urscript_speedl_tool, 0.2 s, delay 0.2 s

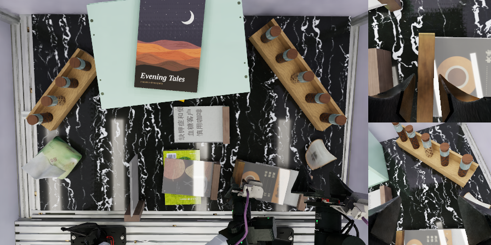R 360 727 -202, 15 36 92, 97 14 -22, 87. L 193 961 -297, 12 66 74, 98 2 -18, 35. Camera 1006, 1 100 -10, 100 -1 0

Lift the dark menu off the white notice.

speedl(in_tool([0.000, 0.000, 0.000, 0.00, 0.02, 0.00]), a=5) # right
rq_move(0) # right
speedl(in_tool([0.000, 0.001, 0.004, 0.00, 0.00, 0.00]), a=5) # left
rq_move(168) # left
